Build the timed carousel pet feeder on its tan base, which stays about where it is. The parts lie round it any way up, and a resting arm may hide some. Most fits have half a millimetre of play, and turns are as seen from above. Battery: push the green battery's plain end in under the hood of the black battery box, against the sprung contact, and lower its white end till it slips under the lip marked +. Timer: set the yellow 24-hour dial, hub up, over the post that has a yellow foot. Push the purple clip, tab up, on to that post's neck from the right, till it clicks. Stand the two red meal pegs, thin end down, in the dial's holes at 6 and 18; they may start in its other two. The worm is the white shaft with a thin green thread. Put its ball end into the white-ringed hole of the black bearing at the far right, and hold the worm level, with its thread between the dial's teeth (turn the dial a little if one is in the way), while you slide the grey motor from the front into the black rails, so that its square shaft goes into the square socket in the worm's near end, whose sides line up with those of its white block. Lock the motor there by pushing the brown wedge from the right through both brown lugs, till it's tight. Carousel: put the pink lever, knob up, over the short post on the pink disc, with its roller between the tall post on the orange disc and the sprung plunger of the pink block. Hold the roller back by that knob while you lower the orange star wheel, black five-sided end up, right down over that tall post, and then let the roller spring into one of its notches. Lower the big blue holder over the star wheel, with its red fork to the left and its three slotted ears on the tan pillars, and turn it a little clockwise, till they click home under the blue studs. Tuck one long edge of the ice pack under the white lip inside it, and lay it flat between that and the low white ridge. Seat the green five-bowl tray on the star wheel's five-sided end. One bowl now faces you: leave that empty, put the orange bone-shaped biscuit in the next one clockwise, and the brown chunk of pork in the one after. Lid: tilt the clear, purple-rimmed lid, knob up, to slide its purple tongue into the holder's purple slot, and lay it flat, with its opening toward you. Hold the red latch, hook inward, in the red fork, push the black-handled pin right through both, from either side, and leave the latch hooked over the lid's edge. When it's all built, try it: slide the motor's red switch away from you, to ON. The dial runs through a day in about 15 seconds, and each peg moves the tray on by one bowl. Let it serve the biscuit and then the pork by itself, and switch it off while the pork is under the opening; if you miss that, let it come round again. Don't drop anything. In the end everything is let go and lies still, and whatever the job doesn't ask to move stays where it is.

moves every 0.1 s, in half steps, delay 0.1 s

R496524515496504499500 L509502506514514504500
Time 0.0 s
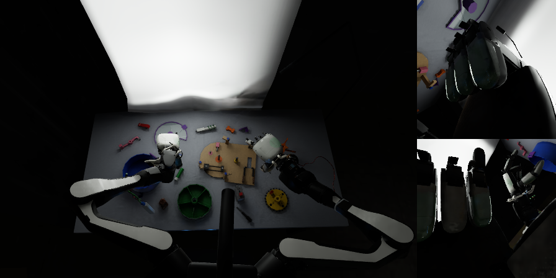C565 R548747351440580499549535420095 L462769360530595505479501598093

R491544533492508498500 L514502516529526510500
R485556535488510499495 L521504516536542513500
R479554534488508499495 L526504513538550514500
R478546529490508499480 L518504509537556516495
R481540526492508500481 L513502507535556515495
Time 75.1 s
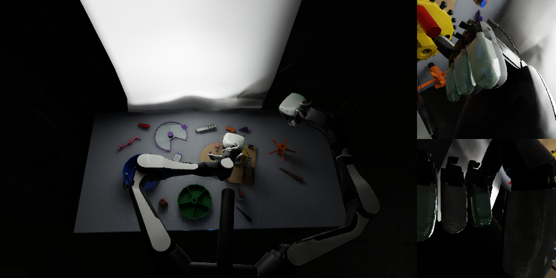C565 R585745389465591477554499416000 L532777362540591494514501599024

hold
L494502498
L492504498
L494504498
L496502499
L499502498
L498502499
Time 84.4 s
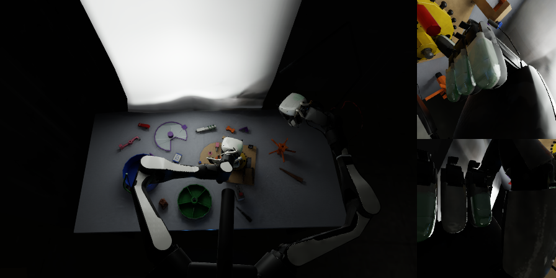C565 R585745389465591477554499416000 L531785361540591493514502599030

L452442502503500497500
L452476502
L465498505
L482508504499498502500
L487510501
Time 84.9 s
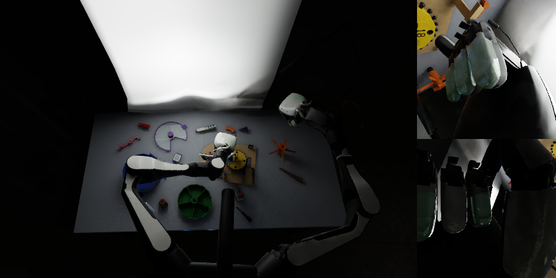C565 R585745389465591477554499416000 L523777362541591494513500599030

L487510501
L487510501
L489508503
L493504502
hold
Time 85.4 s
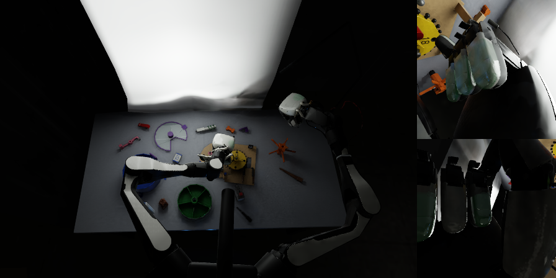C565 R585745389465591477554499416000 L522779362541591494513501599030

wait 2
L500514500
L502526501
L504530499
L509524496499504502500
L509518496
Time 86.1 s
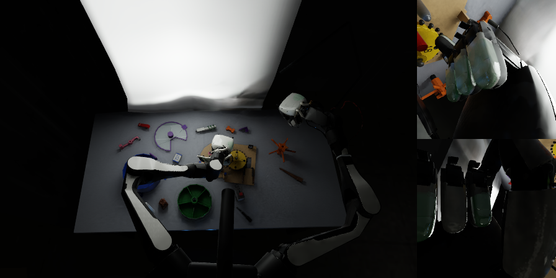C565 R585745389465591477554499416000 L521784362540591494513501599030

L507516498
L504516499
L505516497
L505516497
L505510497500500500492
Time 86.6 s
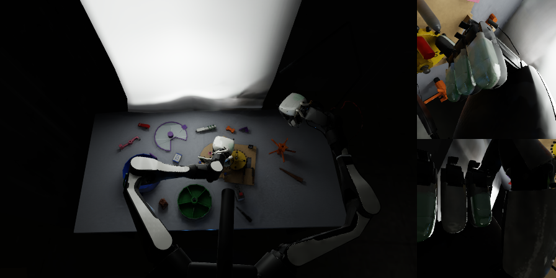C565 R585745389465591477554499416000 L522787362540591494514501599030

L504504499500500500492
L505504497498500499494
L503504497
L505502497
L505502497
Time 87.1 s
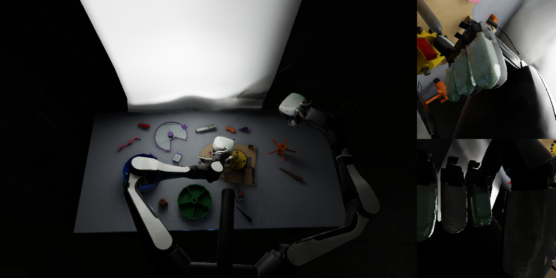C565 R585745389465591477554499416000 L522788363540592494513500599023

L505502497
L503502497500502500490
L503502497500502500490
L503502497500502500493
L503502497
hold
L503502497
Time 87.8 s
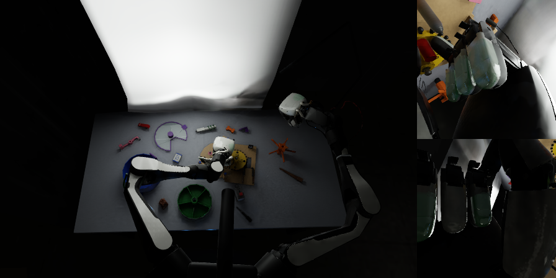C565 R585745389465591477554499416000 L522788362540592494514501599014

hold
L502502499500500500488
L502502499498500499488
L501500498500500500493
L501500498500500500493
L501500498500500500493
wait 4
L501476498
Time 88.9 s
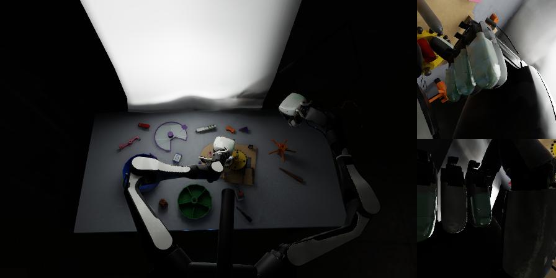C565 R585745389465591477554499416000 L522788363540592494514500599010

L501452498
L502444509502514492494
L500448523505528487494
L496466530507542487494
L499478535507548487494
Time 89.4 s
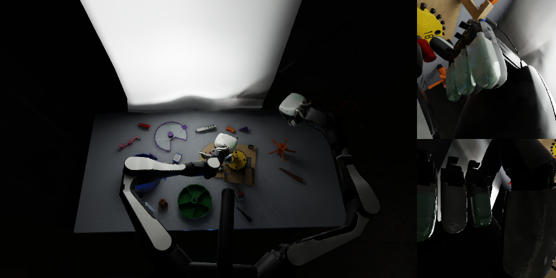C565 R585745389465591477554499416000 L525779363543589487532498595010

L509486536505554489494
L512492534503554490494
L517494531500554494494
L517498529498556499494
L527496522493556502494
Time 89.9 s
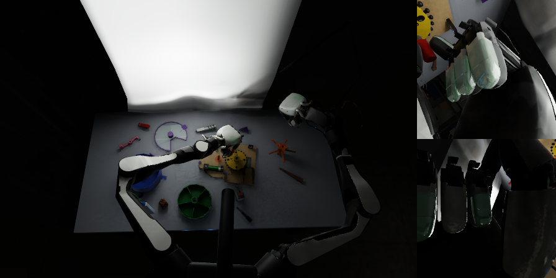C565 R585745389465591477554499416000 L528778368541586469568494573010

L526500519497558510494
L525506515495550513494
L522510510494544517494
L515524506497526512494
L512534503499510504494
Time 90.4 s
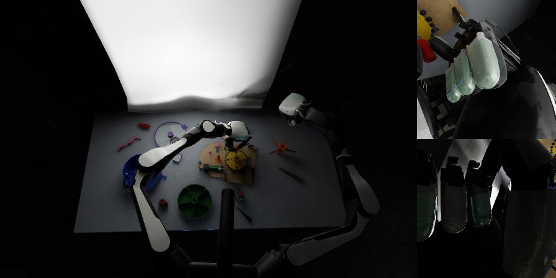C565 R585745389465591477554499416000 L533781371515587452592505538010

L506526500
L500512500
L499498504
L500494506
L500494506
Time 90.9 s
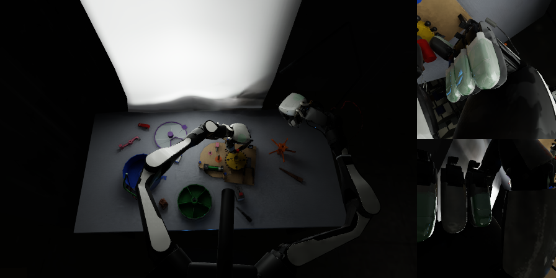C565 R585745389465591477554499416000 L533785370514586451593506537010

L501494504
L501494504
L501494504
L501494504
L501494504
L501494504
L499496504
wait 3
L493500502503496503494
L488502505508494508494
L488502505508496508494
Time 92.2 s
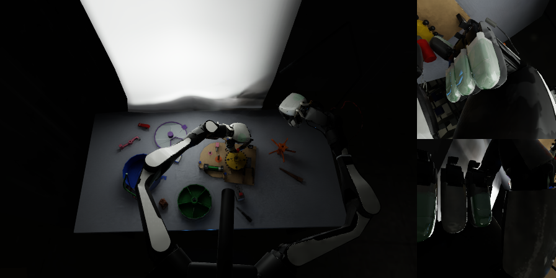C565 R585745389465591477554499416000 L533784371513587452592508539010

L495500505505500503494
hold
hold
hold
L498502499
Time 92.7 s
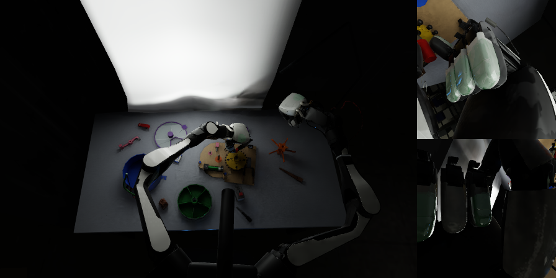C565 R585745389465591477554499416000 L532785371512588454591508540010

L498506499
L498512499
L499512498
L499518498
L501518498
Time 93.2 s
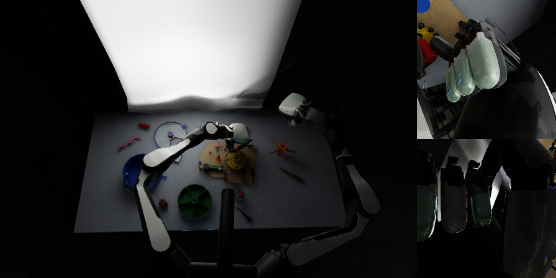C565 R585745389465591477554499416000 L532786371512589455592508539010

L501514498
L501510498
L500504500
hold
hold
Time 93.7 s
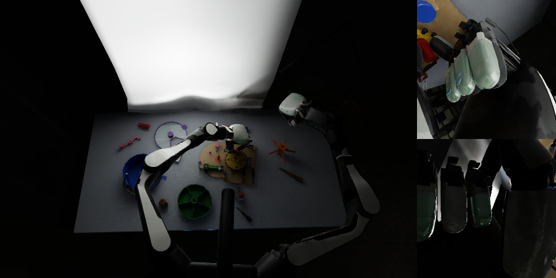C565 R585745389465591477554499416000 L532788371512588455592508540010

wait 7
L501502498500500500517
L501500498500500500517
L501500498500500500513
L500500500500500500508
L500500500500500500506
L500500500500500500505
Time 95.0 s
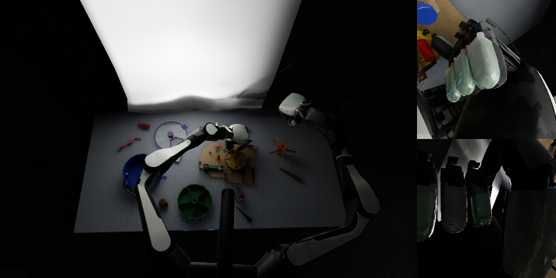C565 R585745389465591477554499416000 L532788371512588455591508540017

L501500498
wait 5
L500474500
L500446500
L497424489508502494500
L492420477513502489500
L477448430516500488500
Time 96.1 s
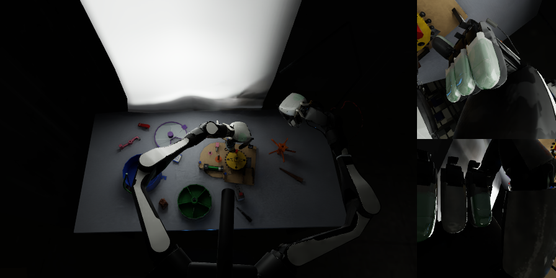C565 R585745389465591477554499416000 L533776369515589457592504540018

L465472396520500487500
L459494365519502491505
L459500355514502495505
L461506355513502499505
L464510360514504504505
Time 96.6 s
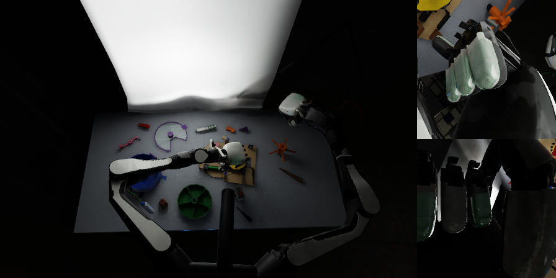C565 R585745389465591477554499416000 L526774340520593471592492538019

L468522361510506509505
L473528359505506512505
L485538368499506510500
L495546383503510511500
L505542419506508510500
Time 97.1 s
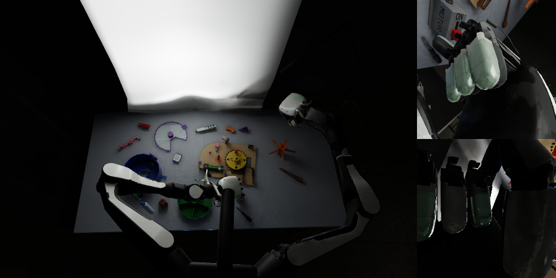C565 R585745389465591477554499416000 L519783311509597479595498531020

L509534434500504506500
L510518463
L506506483
L502500499
hold
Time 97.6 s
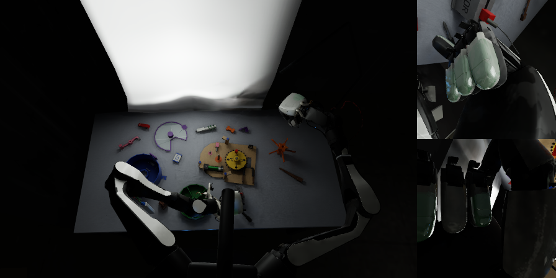C565 R585745389465591477554499416000 L520788302506598479595501530021

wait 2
L497512510
L495524517
L490530524
L494520517
L498518508
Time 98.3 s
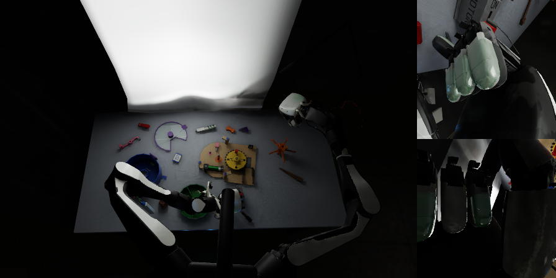C565 R585745389465591477554499416000 L519791305507598479595500530021

L500518500
L500520500
L500518500
L500516500
L500514500500500500496
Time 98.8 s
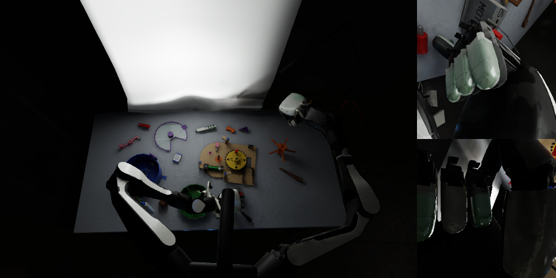C565 R585745389465591477554499416000 L519795305507598480595500530021

L498512499
L498512499499498502491
L498512499499498502492
L499512498499500502483
L501512498499500502486
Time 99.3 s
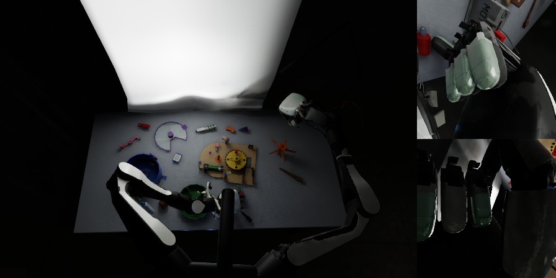C565 R585745389465591477554499416000 L519795305507598479595500530011

L501508498499500502493
L501506498500500500493
L501506498500500500493
L501506498
L501506498
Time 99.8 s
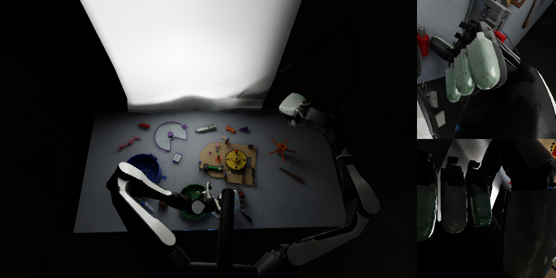C565 R585745389465591477554499416000 L519795305507598480595500530011

L501506498
L501506498
L501506498
L501506498
L500506500
L501506498
L502480499
L502456499
L544446489494486492493
L582452478489472485493
L617468481489470485493
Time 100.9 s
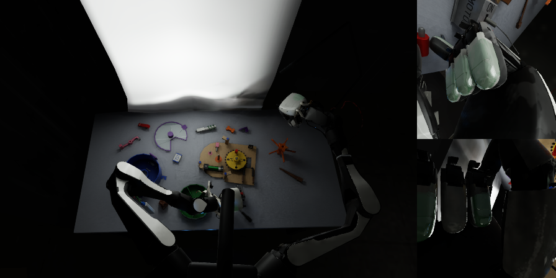C565 R585745389465591477554499416000 L525788306511597479591498540011

L634476487491474485493
L638484518497472489493
L632490541502472494493
L625492558505470497493
L622492563504468499493
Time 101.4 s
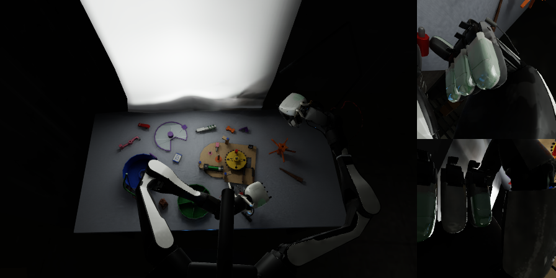C565 R585745389465591477554499416000 L554784312523596482579493561011

L619496568503466503493
L616500570503464503493
L600514559502464507493
L587528548499464510493
L552540522498478508493
